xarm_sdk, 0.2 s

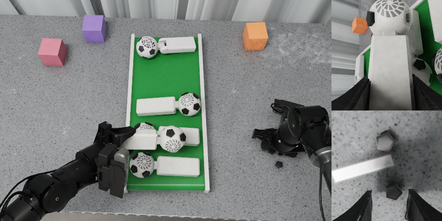R 278 -273 29, 6 2 -100, -26 -96 -4, 37. L 243 96 162, 61 -62 -50, -57 10 -82, 44. Camera -1 0 850, 42 2 -91, 3 -100 -1
right.set_servo_cartesian([277.9, -272.8, 29.2, -178.0, -3.2, -15.3])
right.set_gripper_position(316)
left.set_servo_cartesian([243.5, 96.0, 161.9, -121.5, -17.0, -125.3])
left.set_gripper_position(373)

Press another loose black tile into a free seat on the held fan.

right.set_servo_cartesian([276.6, -277.7, 20.7, -179.5, -1.6, -15.1])
left.set_servo_cartesian([243.4, 96.0, 161.9, -121.5, -17.0, -125.4])
left.set_gripper_position(0)
